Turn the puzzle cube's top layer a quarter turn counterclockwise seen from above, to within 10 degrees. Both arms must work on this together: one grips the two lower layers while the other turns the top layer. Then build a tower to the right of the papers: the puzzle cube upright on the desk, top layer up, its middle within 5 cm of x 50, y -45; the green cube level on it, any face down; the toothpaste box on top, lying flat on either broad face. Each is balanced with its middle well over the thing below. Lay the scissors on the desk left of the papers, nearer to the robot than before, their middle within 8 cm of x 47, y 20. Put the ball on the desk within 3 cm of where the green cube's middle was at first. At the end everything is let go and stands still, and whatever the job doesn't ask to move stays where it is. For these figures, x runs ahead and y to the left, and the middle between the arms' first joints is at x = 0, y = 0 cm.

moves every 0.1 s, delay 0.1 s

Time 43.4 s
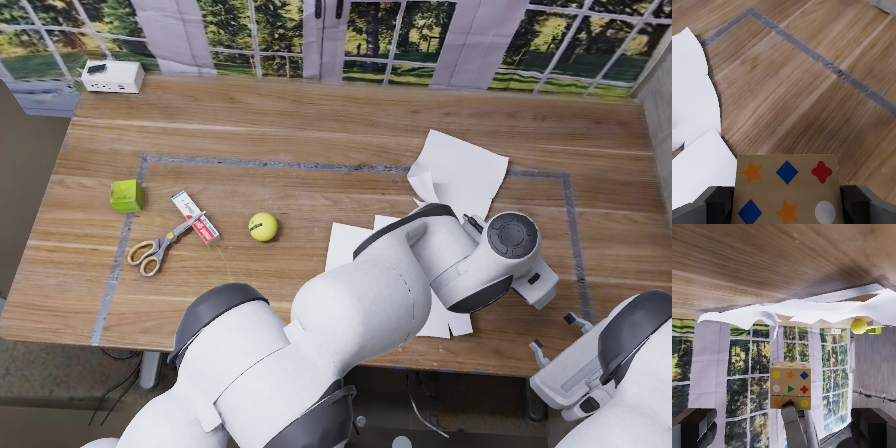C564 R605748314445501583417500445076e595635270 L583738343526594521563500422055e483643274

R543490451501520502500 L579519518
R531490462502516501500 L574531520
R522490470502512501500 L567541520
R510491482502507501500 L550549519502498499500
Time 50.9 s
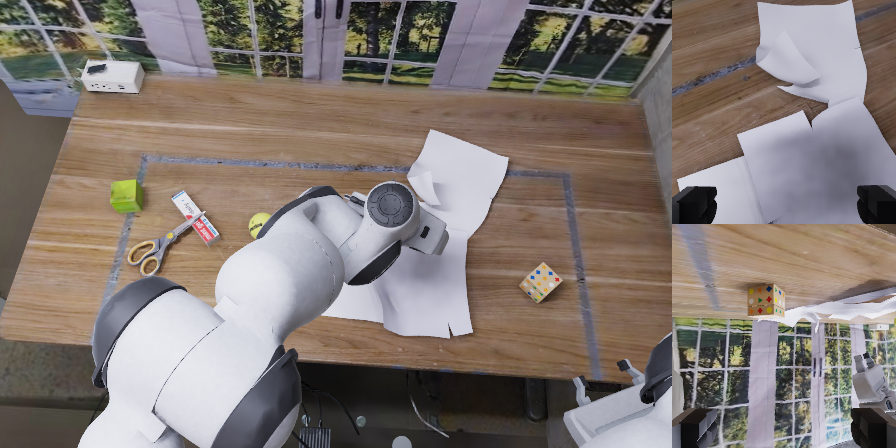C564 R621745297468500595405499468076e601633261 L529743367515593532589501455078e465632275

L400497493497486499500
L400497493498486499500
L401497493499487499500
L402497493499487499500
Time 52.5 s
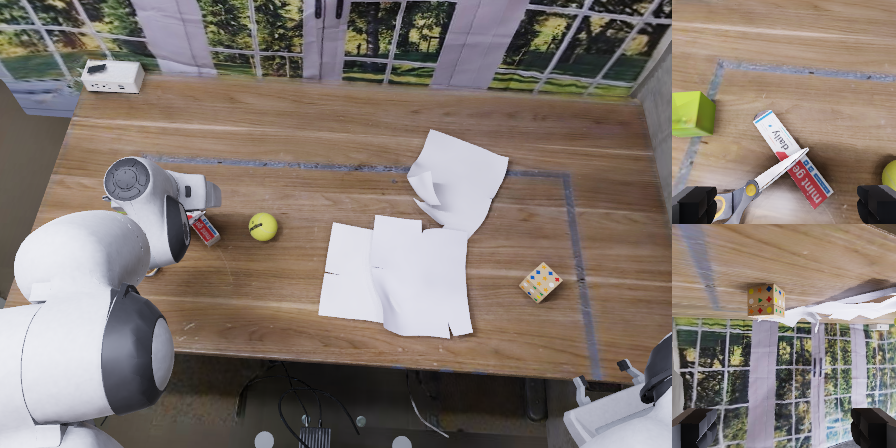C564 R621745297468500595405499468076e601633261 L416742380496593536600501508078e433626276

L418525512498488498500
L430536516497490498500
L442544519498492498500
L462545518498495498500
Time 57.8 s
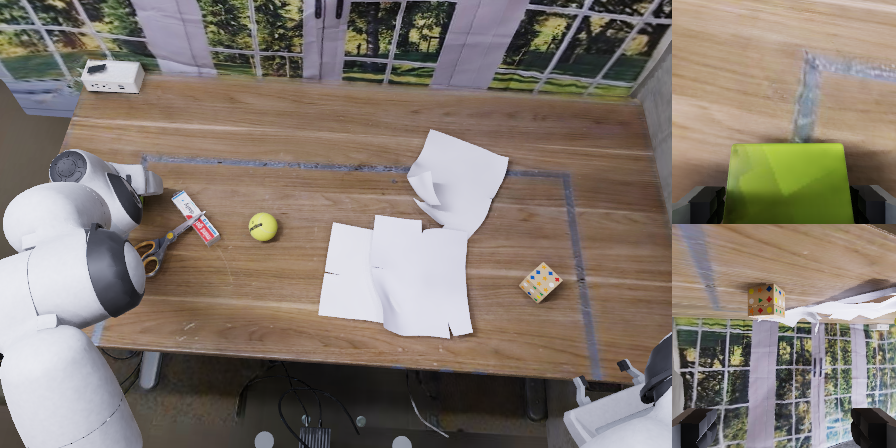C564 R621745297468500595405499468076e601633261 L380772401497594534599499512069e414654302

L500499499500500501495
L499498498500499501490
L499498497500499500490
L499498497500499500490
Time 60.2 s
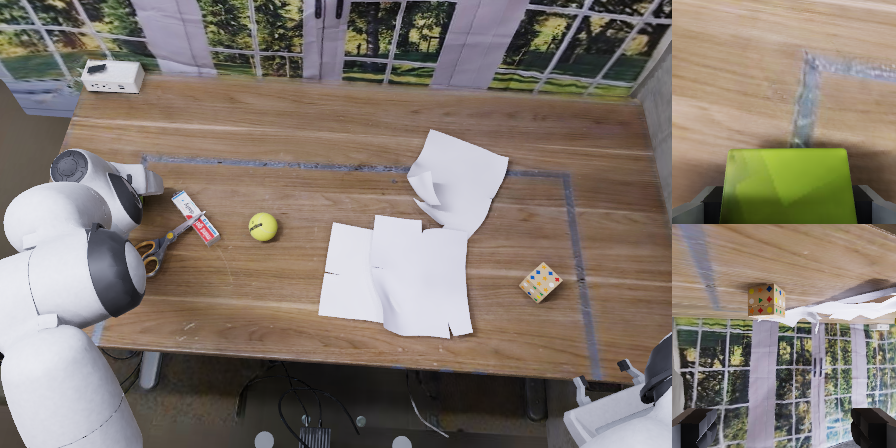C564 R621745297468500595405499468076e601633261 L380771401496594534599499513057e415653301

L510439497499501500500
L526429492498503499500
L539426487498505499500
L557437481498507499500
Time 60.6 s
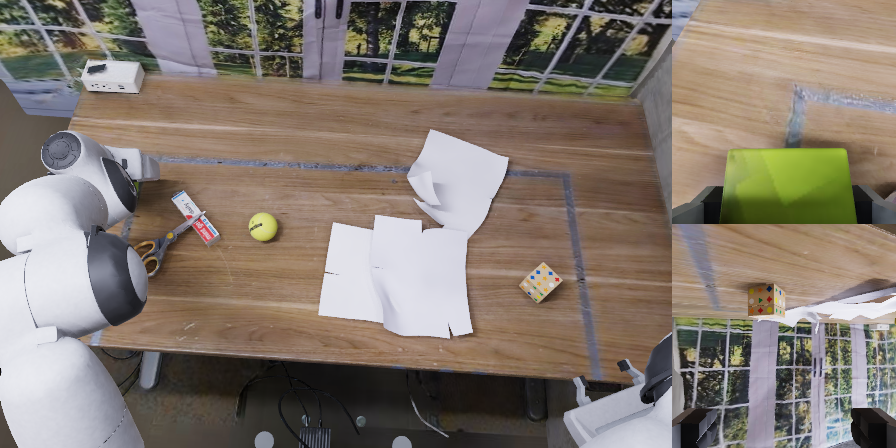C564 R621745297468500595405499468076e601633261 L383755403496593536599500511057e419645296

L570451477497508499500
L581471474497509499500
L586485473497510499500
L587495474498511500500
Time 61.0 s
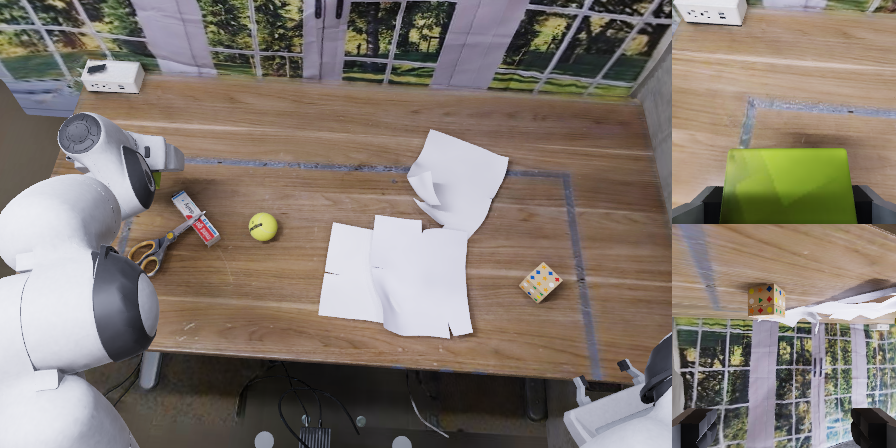C564 R621745297468500595405499468076e601633261 L403739398499594535600500503057e428633286

L586498476499511500500
L586499478500511500500
L586498479500511500500
L586497480500511500500
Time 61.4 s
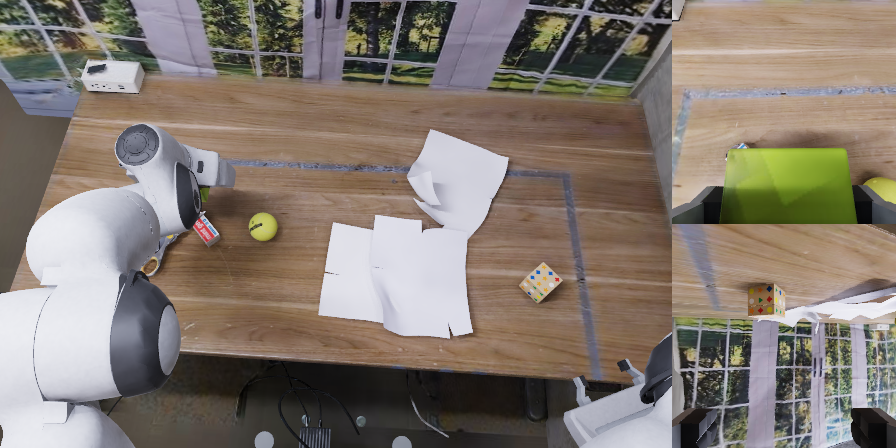C564 R621745297468500595405499468076e601633261 L430739390504594534600499491057e435628279

L585496481500511500500
L585496482501511500500
L585496483501511501500
L585496483501511501500
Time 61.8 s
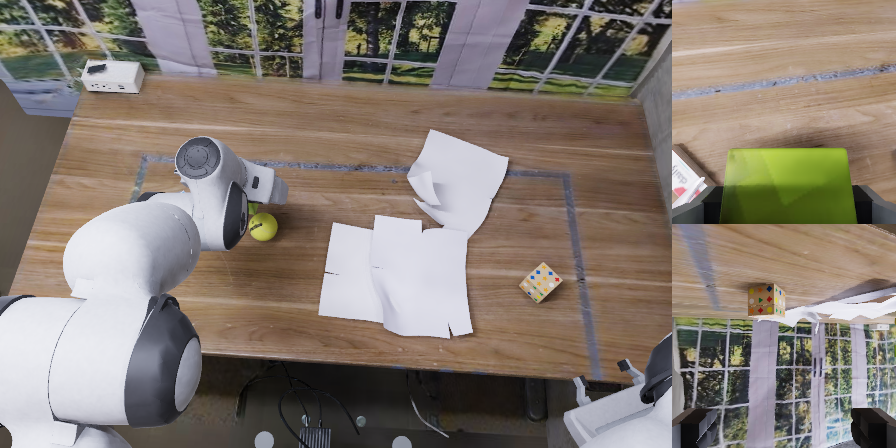C564 R621745297468500595405499468076e601633261 L457739384508594533598499479057e442626275

L585497484500510500500
L585497484500510500500
L585497485500511500500
L585497487500511500500
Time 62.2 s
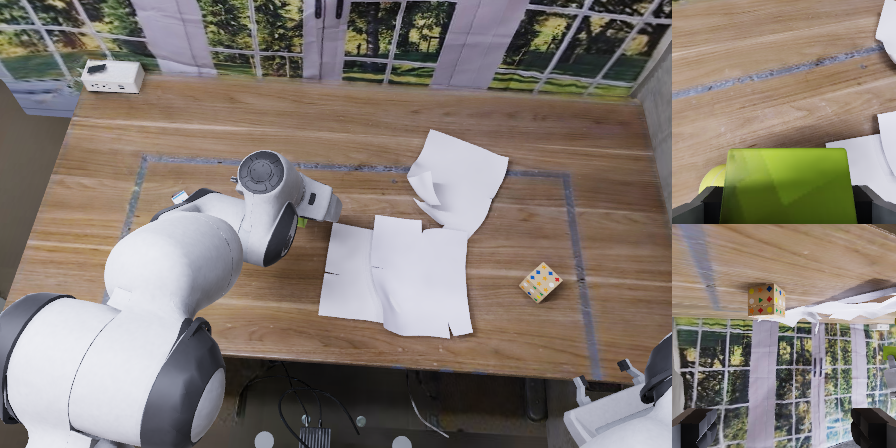C564 R621745297468500595405499468076e601633261 L481739377510594532595500470057e448625273

L586497489500511500500
L587498492500511500500
L589501494500511501500
L590504496499511501500
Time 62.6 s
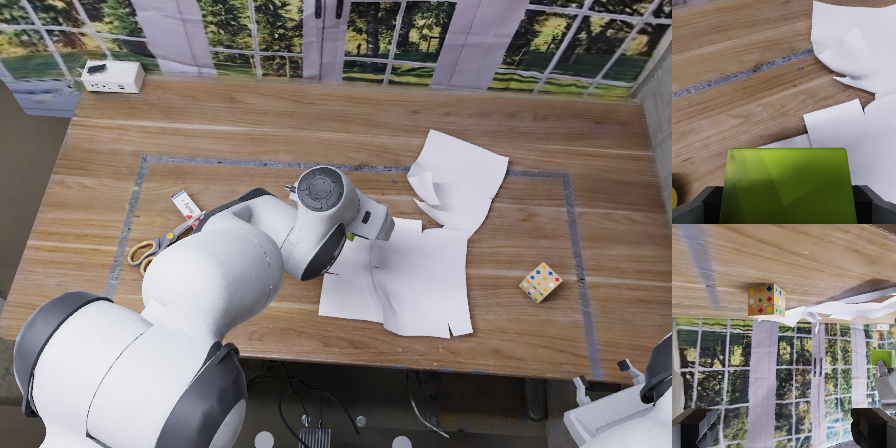C564 R621745297468500595405499468076e601633261 L509736368516594531590499457057e455626271

L591507497499510501500
L592508498499510501500
L593508498499510501500
L594508498499511501500
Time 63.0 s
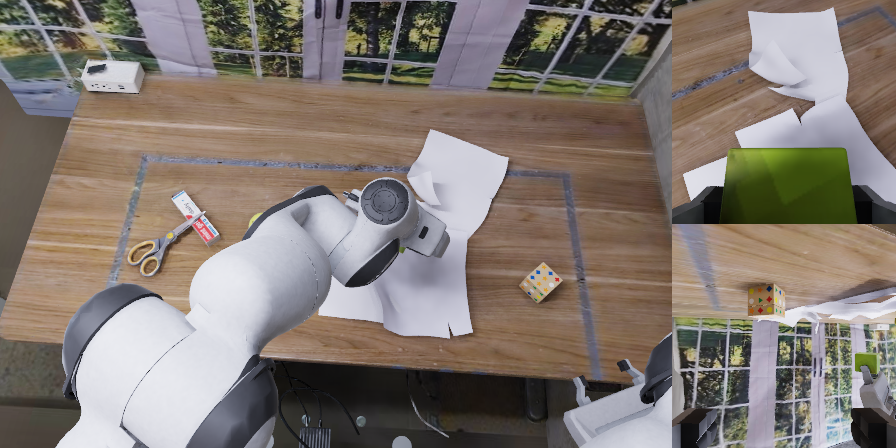C564 R621745297468500595405499468076e601633261 L535736362519594530585499447057e463629272

L595507498499511502500
L595507498499510502500
L596507498499510501500
L597507498499510501500
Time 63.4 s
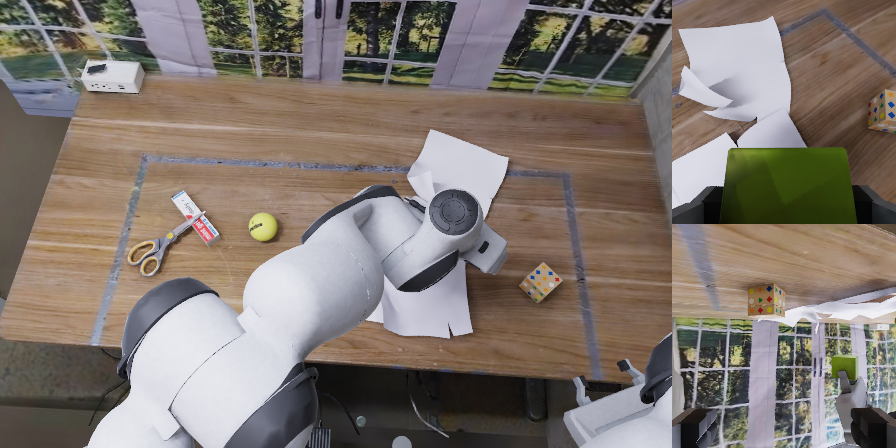C564 R621745297468500595405499468076e601633261 L562735355522594527578500438057e473635274

L597508499499510501500
L597512499500510501500
L597515499500510500500
L587525501500509500500
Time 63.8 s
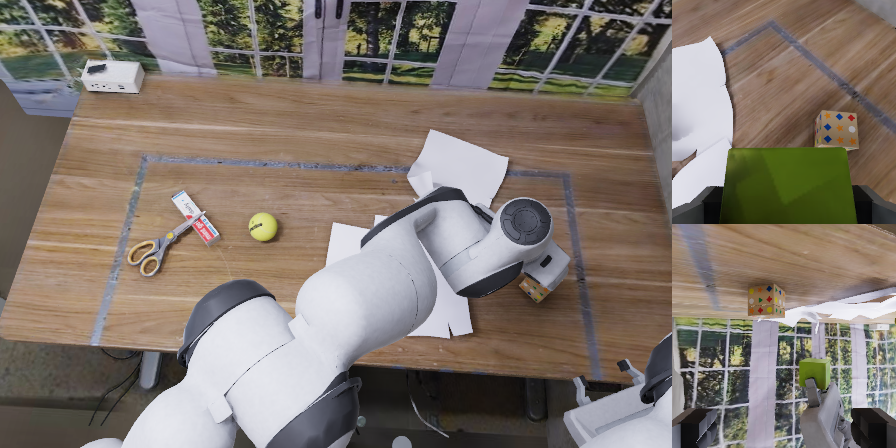C564 R621745297468500595405499468076e601633261 L588735349524594524570500429057e484646276

L578534503500508500500
L556539508500505500500
L539540512500504500500
L522534514
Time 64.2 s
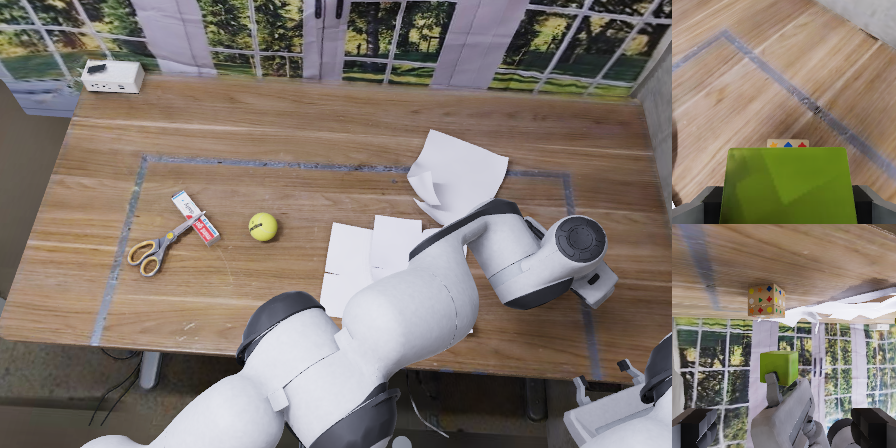C564 R621745297468500595405499468076e601633261 L608743345526594522565500424057e496661278

L512526515
L507515513
L505507512
L503503510
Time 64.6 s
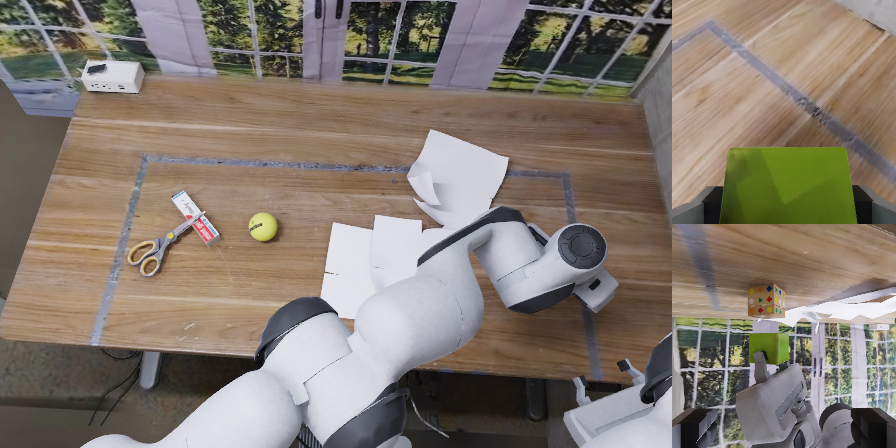C564 R621745297468500595405499468076e601633261 L612750346526594522565500424057e499670279

L503502509
L502503508
L502504508
L502504508
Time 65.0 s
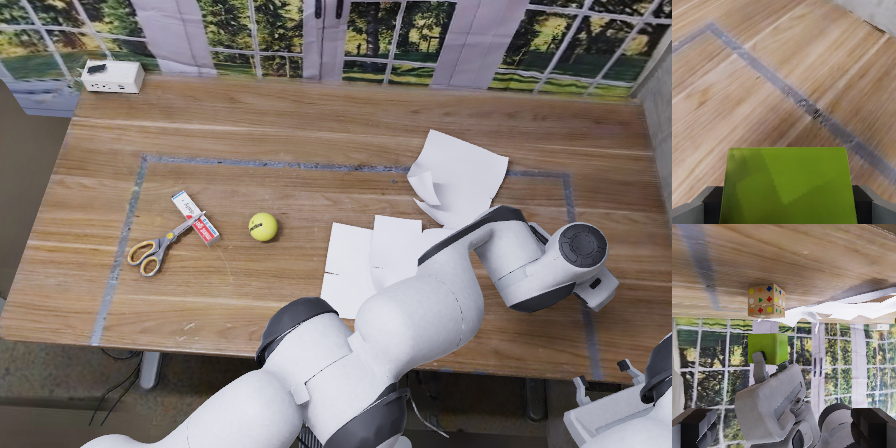C564 R621745297468500595405499468076e601633261 L612750346526594522565500424057e499671279

L503502507
L502500506
L501498503
L501497501
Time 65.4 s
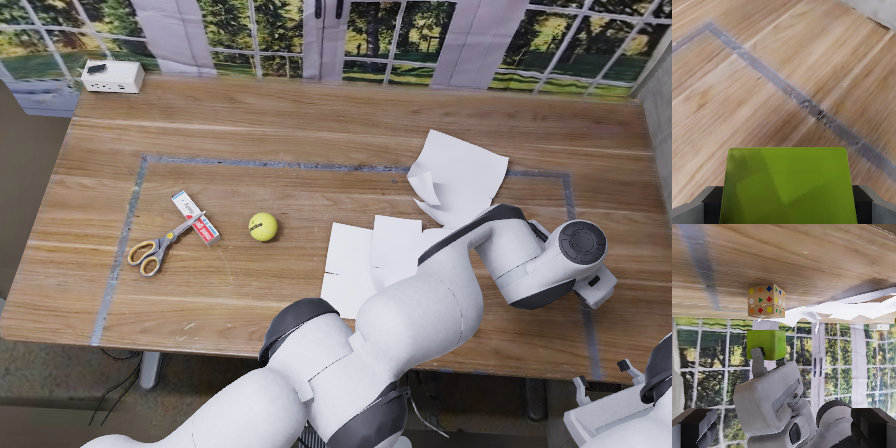C564 R621745297468500595405499468076e601633261 L613752348526594522564501423057e500673280

L500497499
L500498498
L499500498
L498500498
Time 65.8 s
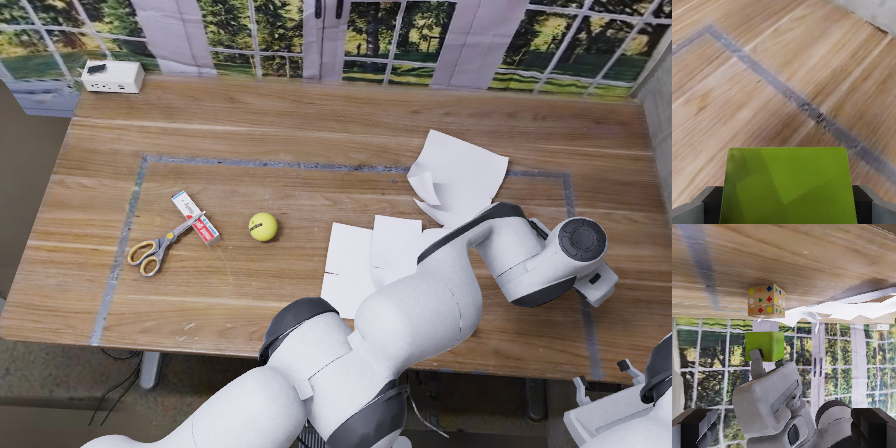C564 R621745297468500595405499468076e601633261 L613751348527594522564500423057e500674281

L498500499
L498500499
L498500499
L498500499
L498500499
L498506499
L498512499
L498515500
L499517501
L500515502
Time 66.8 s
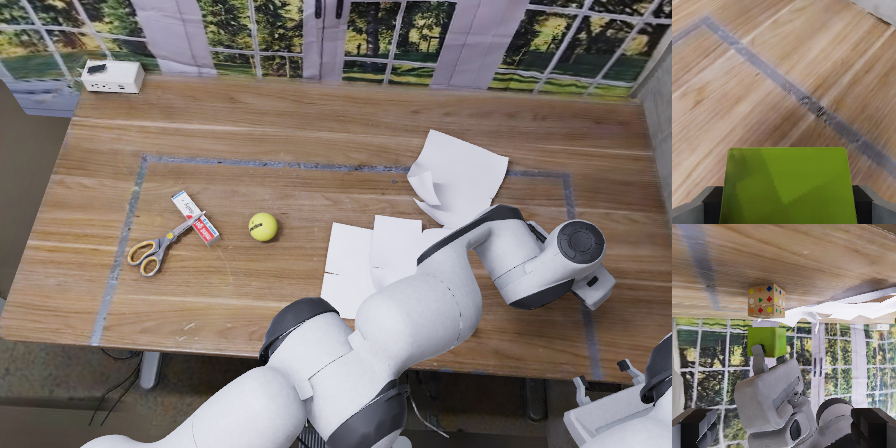C564 R621745297468500595405499468076e601633261 L612754348525594521563500423057e500674281

L502513503
L502510504
L503508504
L503505505
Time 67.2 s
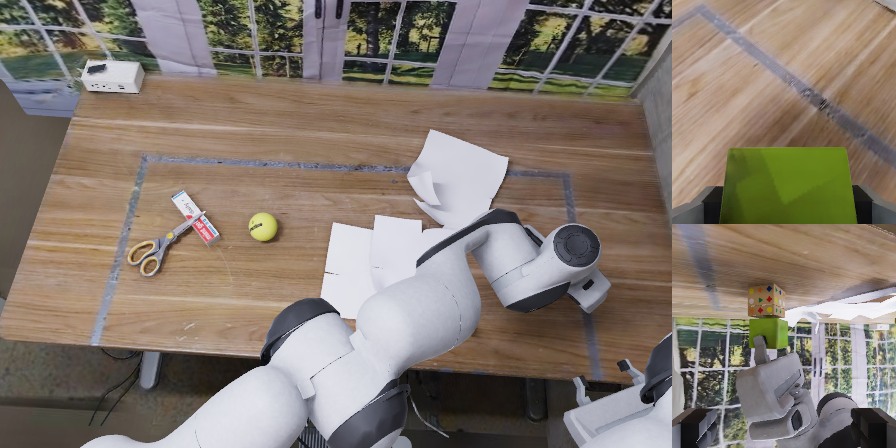C564 R621745297468500595405499468076e601633261 L612757347525595520563500423057e500675281

L503504505
L503502505
L503502505
L503502504
L504502504
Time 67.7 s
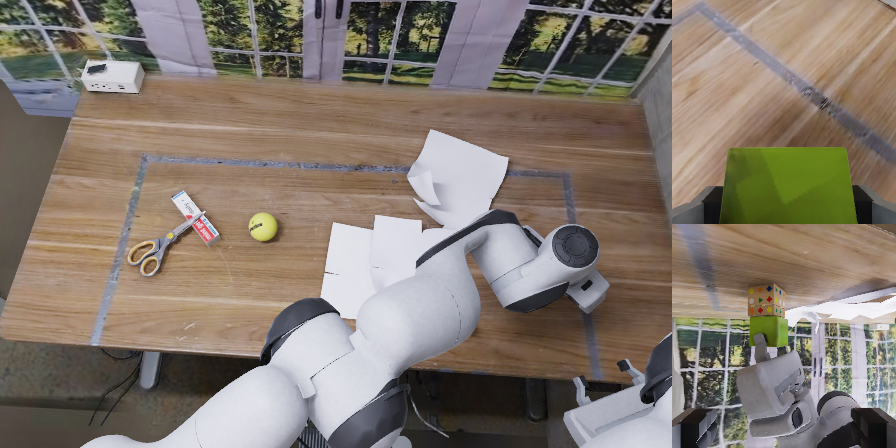C564 R621745297468500595405499468076e601633261 L612758347525595520563500423057e500676281

L503502504501500499522
L502502503501499499522
L502501502500499499517
L502500501
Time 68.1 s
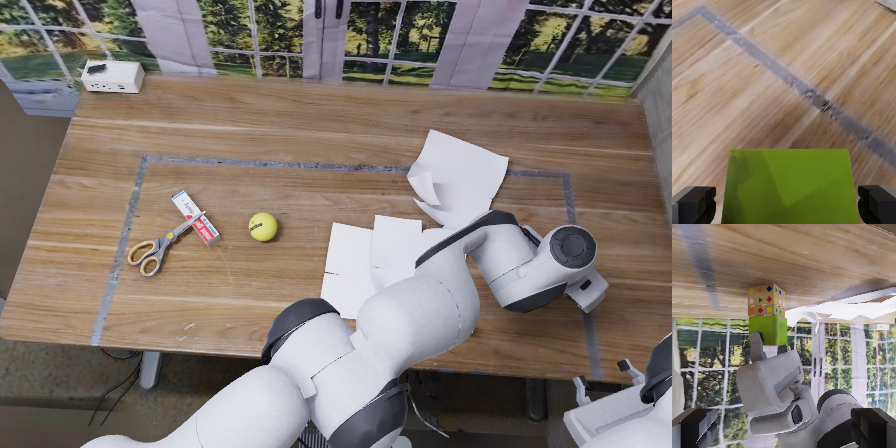C564 R621745297468500595405499468076e601633261 L612758348526594521563500423079e500676281

L502500500
hold
hold
hold
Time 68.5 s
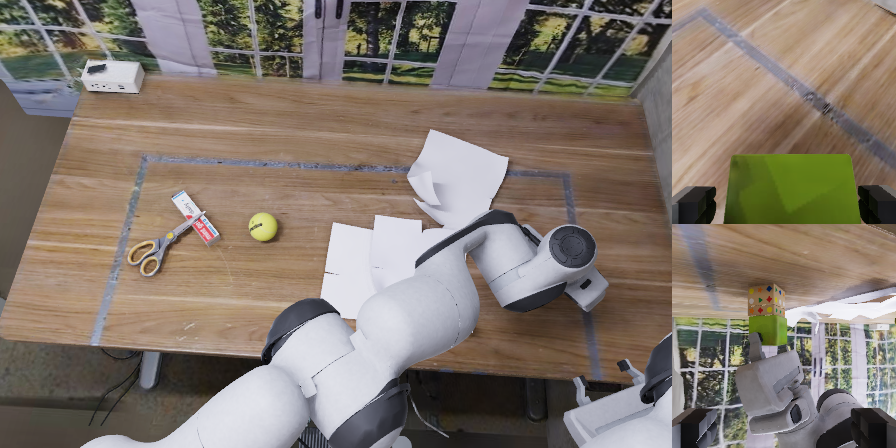C564 R621745297468500595405499468076e601633261 L612758349527594522564500423078e500677281

hold
hold
hold
hold
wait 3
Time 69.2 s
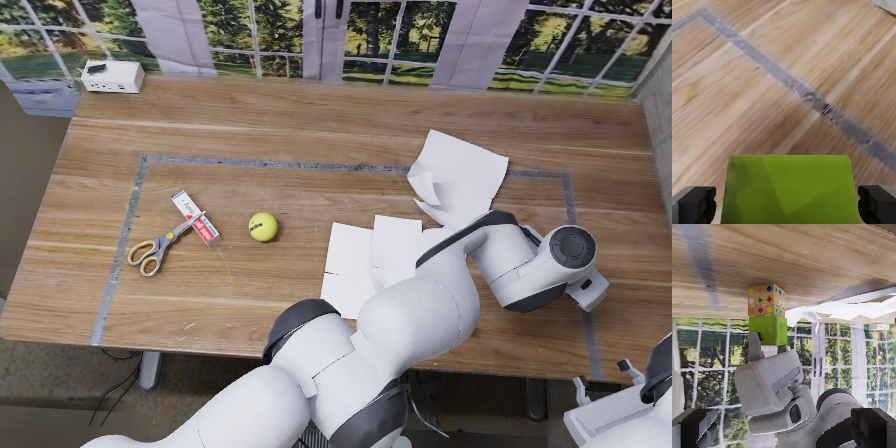C564 R621745297468500595405499468076e601633261 L613758348527594522564500423078e500677281

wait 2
L499488500
L499476500
L495458500
L489443499
L474442498499501502500
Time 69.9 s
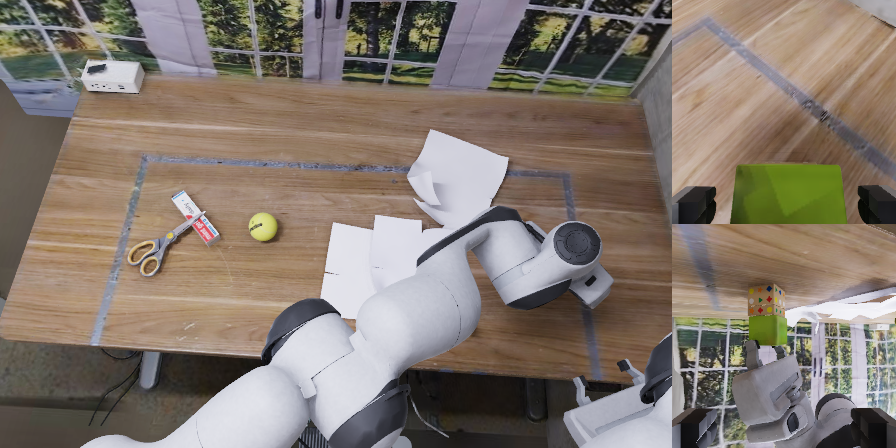C564 R621745297468500595405499468076e601633261 L613753349527594522564500423078e500675281

L459449497498501502500
L434468496497501503500
L415485495496502503500
L400497494496502503500
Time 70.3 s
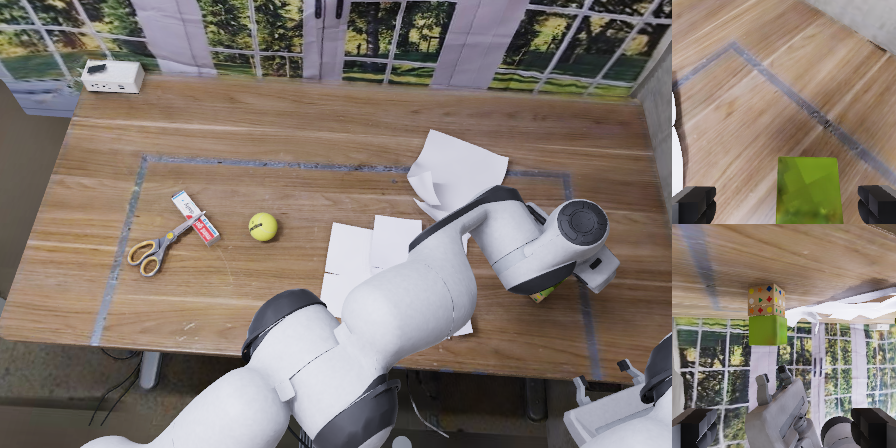C564 R621745297468500595405499468076e601633261 L606739352526594523566501425078e494662280

L392502492496503503500
L389503489497503502500
L390502486497504502500
L392500484498504502500
